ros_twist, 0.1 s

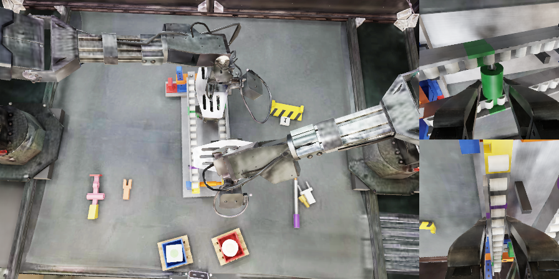R -10 -48 77, 38 5 -92, -9 100 1, 20. L 76 7 87, -15 12 -98, -99 -8 14, 26. Camera -209 -11 784, 29 0 -96, 3 -100 1

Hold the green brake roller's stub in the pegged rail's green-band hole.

right_twist: {linear: {x: 0.009, y: 0.005, z: 0.006}, angular: {x: 0.01, y: -0.01, z: -0.02}}
right_gripper: {position: 0.000}
left_twist: {linear: {x: 0.000, y: 0.000, z: 0.000}, angular: {x: 0.00, y: 0.00, z: 0.00}}
left_gripper: {position: 0.000}
